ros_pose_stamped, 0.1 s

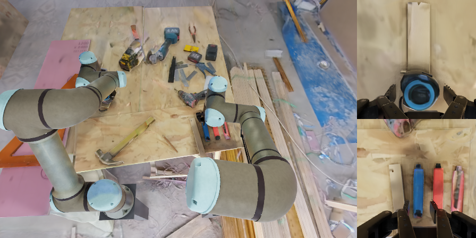R 363 -196 99, -1 0 -100, 10 -100 0, 40. L 588 391 39, -3 1 -100, -23 -97 0, 84. Camera -139 -20 1036, 49 -2 -87, -4 -100 0
right_pose: {position: {x: 0.3631, y: -0.1956, z: 0.0986}, orientation: {x: -0.999, y: -0.048, z: 0.005, w: 0.001}}
right_gripper: {position: 0.0403}
left_pose: {position: {x: 0.5879, y: 0.3912, z: 0.0389}, orientation: {x: -0.993, y: 0.116, z: 0.013, w: 0.004}}
left_gripper: {position: 0.0845}

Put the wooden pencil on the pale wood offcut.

right_pose: {position: {x: 0.3629, y: -0.1955, z: 0.0985}, orientation: {x: -0.999, y: -0.048, z: 0.005, w: 0.001}}
right_gripper: {position: 0.0409}
left_pose: {position: {x: 0.5887, y: 0.3911, z: 0.0790}, orientation: {x: -0.993, y: 0.116, z: 0.012, w: 0.004}}
left_gripper: {position: 0.0844}
